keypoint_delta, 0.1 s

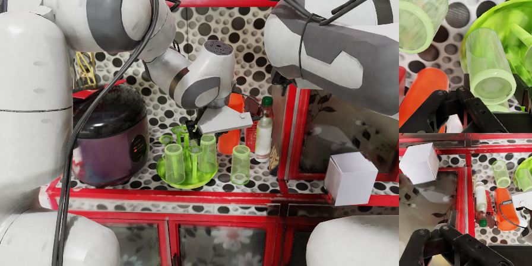R 207 331 653, 2 87 49, -100 -2 7, 87. L 11 614 905, -8 96 28, -96 0 -27, 53. Camera 738, -1 54 84, 100 2 0

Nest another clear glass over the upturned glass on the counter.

L500468499538499511461499489
